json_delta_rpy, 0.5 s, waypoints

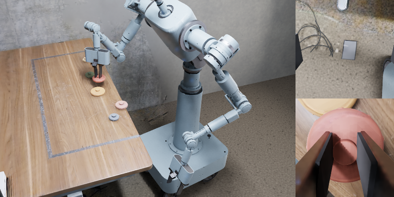R 478 -303 80, 9 9 -99, 67 -75 -1, 22. L 352 408 -324, 32 1 -95, -1 -100 -1, 88. Base. Camera 1059 1327 1154, -40 -70 -59, -87 50 0

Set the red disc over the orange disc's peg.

{"right": {"position": {"x": 42.5, "y": 70.5, "z": -10.5}, "rotation": {"roll": -0.3, "pitch": -0.4, "yaw": -4.6}, "grip": 0.13}, "left": {"position": {"x": -0.2, "y": 0.2, "z": 0.0}, "rotation": {"roll": 0.0, "pitch": -0.1, "yaw": 0.0}}, "base": {"forward": 0.1, "left": 0.0, "turn_left": 0.4}}
